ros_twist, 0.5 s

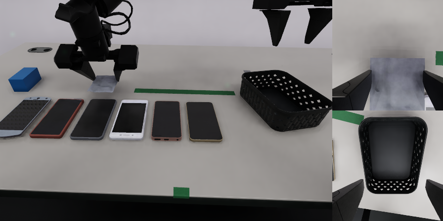R 355 -258 168, -14 -4 -99, 22 -98 1, 79. L 382 179 54, 36 0 -93, 0 -100 0, 63. Camera -100 10 302, 81 1 -59, 2 -100 1

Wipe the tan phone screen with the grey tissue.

right_twist: {linear: {x: 0.000, y: 0.000, z: 0.000}, angular: {x: 0.00, y: 0.00, z: 0.00}}
right_gripper: {position: 0.080}
left_twist: {linear: {x: 0.067, y: 0.124, z: -0.009}, angular: {x: -0.01, y: 0.04, z: 0.01}}
left_gripper: {position: 0.059}
